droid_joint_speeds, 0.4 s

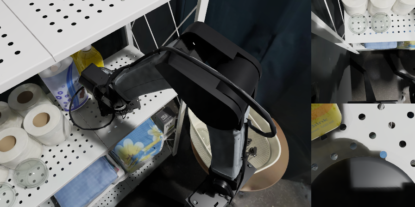R joints 16 108 60 -20 19 38, 396 -148 18, 43 -21 -88, -44 -90 1, 78. L joints 21 63 90 -91 10 19, 194 247 309, 47 -2 -88, -1 -100 2, 98. Camera 38 2 599, 40 -35 -85, -66 -75 0

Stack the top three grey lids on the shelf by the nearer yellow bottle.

[0.00, 0.00, 0.00, 0.00, 0.00, 0.00, 0.27, 0.00, 0.00, 0.00, 0.00, 0.00, 0.00, 0.00]
